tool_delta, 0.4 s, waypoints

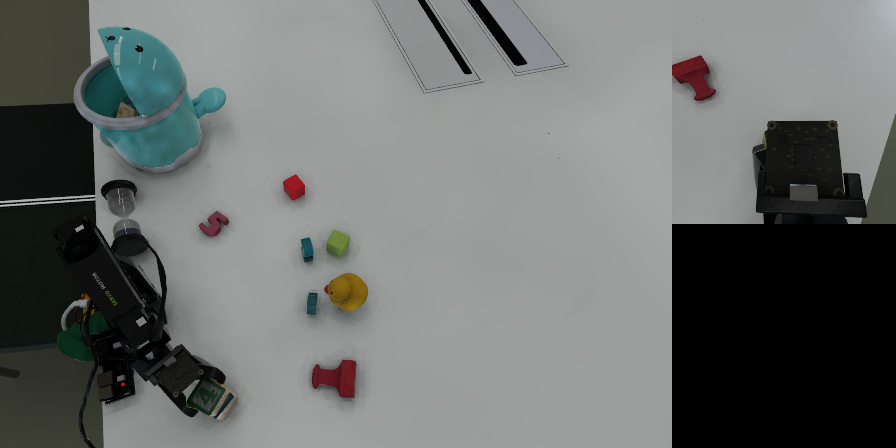R -117 467 38, 41 76 -51, -63 -17 -76, 31. Camera 523, 5 88 47, 100 -6 0

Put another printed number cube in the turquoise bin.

R515504484499504500469
